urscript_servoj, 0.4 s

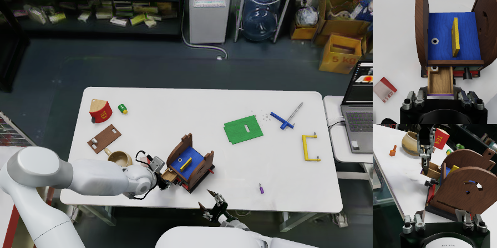R joints -33 30 -56 120 22 -18 28, 370 -50 85, 69 52 -51, 73 -53 44, 61. L joints 137 55 -64 -109 -114 13 -21, 444 107 70, 29 -25 -92, -65 -76 0, 48. Camera 48 -13 1338, 46 3 -89, 3 -100 -2
servoj([-0.5814, 0.5182, -0.9847, 2.0979, 0.3861, -0.3072, 0.4946]) # right
rq_move(81) # right
servoj([2.3856, 0.9672, -1.1182, -1.9070, -1.9979, 0.2254, -0.3588]) # left
rq_move(118) # left

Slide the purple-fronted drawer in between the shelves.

rq_move(79) # right
servoj([2.3849, 0.9690, -1.1207, -1.9076, -2.0012, 0.2259, -0.3603]) # left
rq_move(74) # left
